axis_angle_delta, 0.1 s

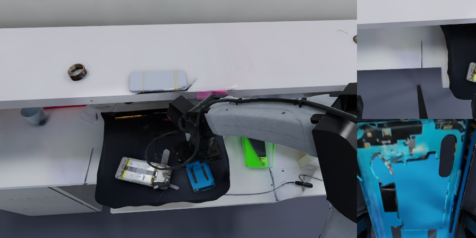R 273 -83 11, -1 -1 -100, 21 -98 0, 82. L 274 347 312, 43 -3 -90, -2 -100 2, 98. Camera 55 -1 570, 56 -6 -83, -6 -100 3

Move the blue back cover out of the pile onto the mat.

right position: 0.2 0.2 1.1; rotation: 0.54 -0.84 -0.01 1.7; gripper: 8.1
left position: -0.2 -0.8 -0.2; rotation: 0.02 0.19 -0.98 2.2; gripper: 9.1
